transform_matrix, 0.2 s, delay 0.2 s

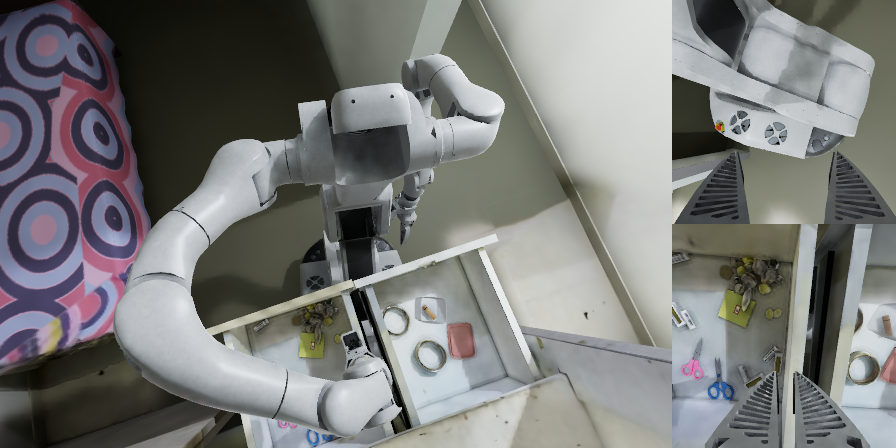R 209 -58 188, 14 3 -99, -23 97 0, 20. L -214 184 -268, 37 -15 -92, -90 -31 -31, 119. Base. Camera 20 -102 1055, -23 3 -97, 14 99 0
right matrix: -0.964 -0.227 0.137 0.209 -0.224 0.974 0.034 -0.058 -0.141 0.002 -0.990 0.188; gripper: 0.020
left matrix: 0.235 -0.899 0.371 -0.214 -0.941 -0.306 -0.146 0.184 0.245 -0.315 -0.917 -0.268; gripper: 0.119
base: 0.000 0.000 0.000

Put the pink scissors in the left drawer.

right matrix: -0.979 -0.156 0.132 0.238 -0.153 0.988 0.028 -0.107 -0.134 0.007 -0.991 0.179
left matrix: 0.233 -0.899 0.370 -0.214 -0.941 -0.305 -0.147 0.184 0.245 -0.314 -0.917 -0.268
